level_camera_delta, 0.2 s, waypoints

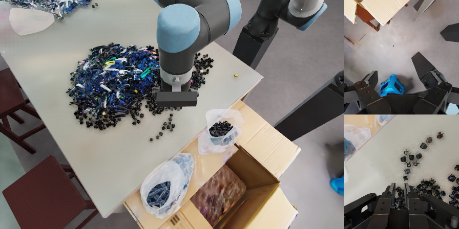R 9 502 285, 0 100 0, -100 0 -2, 17. L 566 268 283, 1 100 1, 3 -1 100, 85. Camera 552, 0 89 45, 100 0 0

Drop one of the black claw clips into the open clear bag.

R488505495500500500500 L500500500
